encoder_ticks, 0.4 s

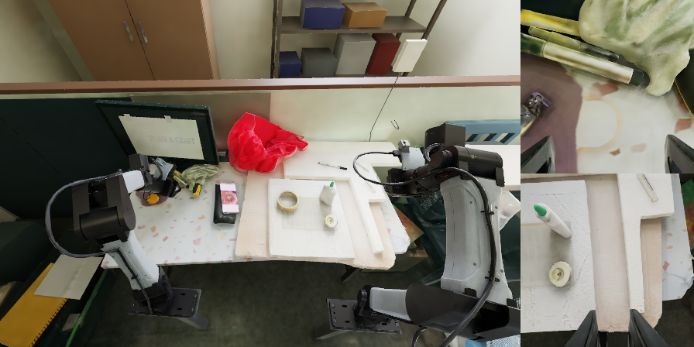R joints -12 76 97 -85 -6 -11, 270 -348 319, 46 1 -89, 1 -100 -1, 21. L joints 22 105 63 -20 21 31, 412 411 65, 54 -17 -83, -26 -97 2, 69. Camera -122 6 814, 65 3 -76, 6 -100 1
1911,2915,3157,1085,1977,1927,21,2293,3246,2770,1816,2283,2404,69

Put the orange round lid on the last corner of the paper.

1911,2915,3157,1085,1977,1927,22,2310,3180,2710,1871,2159,2201,69
